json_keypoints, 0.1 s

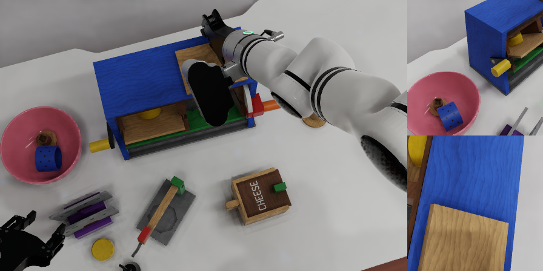R 579 -66 183, 68 15 -72, 70 16 69, 0. L 339 273 172, 51 -43 -74, -65 -76 0, 47. Camera 179 64 947, 28 -9 -96, -30 -95 0
{"right": {"points": [498.1, -84.7, 269.2, 572.4, -67.8, 175.9, 586.4, -64.7, 189.8]}, "left": {"points": [277.8, 324.7, 261.2, 317.5, 247.3, 172.0, 360.7, 298.3, 172.1]}}

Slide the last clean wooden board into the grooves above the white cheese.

{"right": {"points": [490.8, -84.9, 265.8, 565.1, -67.8, 172.6, 579.2, -64.7, 186.5]}, "left": {"points": [277.8, 324.7, 261.3, 317.4, 247.3, 172.0, 360.8, 298.4, 172.1]}}
